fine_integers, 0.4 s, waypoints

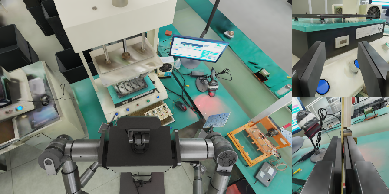R 237 -528 173, 82 -57 3, -51 -75 -42, 2. L 342 203 118, 93 -36 7, -36 -93 0, 26. Camera -172 -17 1401, 48 -2 -88, -1 -100 1
23726,-52821,17272,18272,-10404,21599,178,34214,20296,11818,19453,-3638,20825,2593

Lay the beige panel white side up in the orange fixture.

16496,-58247,15986,14504,-16805,22052,0,34222,20297,11826,19450,-3637,20826,2566
